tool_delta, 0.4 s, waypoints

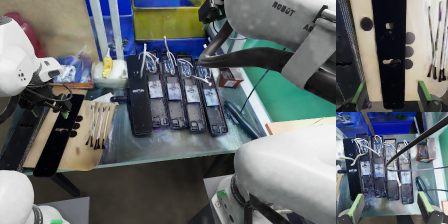R 166 295 501, -8 86 50, 99 1 14, 91. L -354 606 396, 0 100 -4, 100 0 -2, 90. Camera 711, 6 81 58, 100 -8 0

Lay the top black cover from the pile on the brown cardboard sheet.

L496499497500501501501
